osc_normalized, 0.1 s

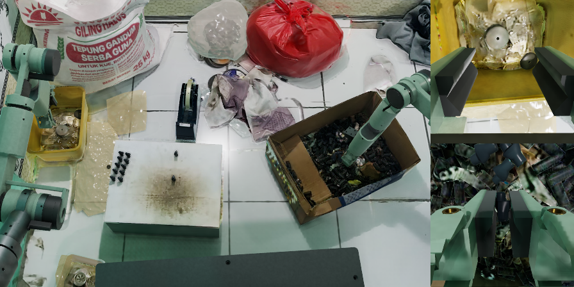R 501 -379 53, -6 9 -99, 65 -76 -10, 10. L 646 444 162, 12 6 -99, 99 -3 11, 45. Camera 13 37 1355, 40 -2 -92, -6 -100 0

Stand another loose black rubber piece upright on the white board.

[0.000, -0.006, -0.001, 0.000, 0.000, 0.000, 0.86, 0.000, 0.000, 0.000, 0.000, 0.000, 0.000, -0.23]
